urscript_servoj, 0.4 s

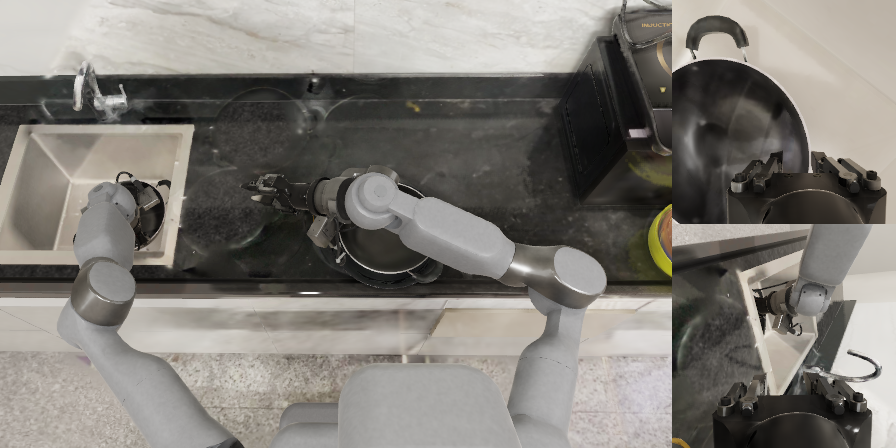R joints 19 67 -44 93 -10 0 -40, 539 233 614, 33 82 -47, 17 44 88, 39. L joints 153 47 -68 -37 -59 18 46, 590 588 251, 15 13 -98, -75 -63 -20, 29. Camera 25 33 1555, 43 2 -90, 1 -100 -2
servoj([0.3325, 1.1741, -0.7664, 1.6290, -0.1789, -0.0024, -0.6985]) # right
rq_move(140) # right
servoj([2.6714, 0.8258, -1.1781, -0.6443, -1.0291, 0.3086, 0.7989]) # left
rq_move(172) # left

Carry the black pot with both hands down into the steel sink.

servoj([2.6271, 0.8058, -1.1694, -0.6940, -1.0135, 0.3291, 0.7993]) # left
rq_move(151) # left
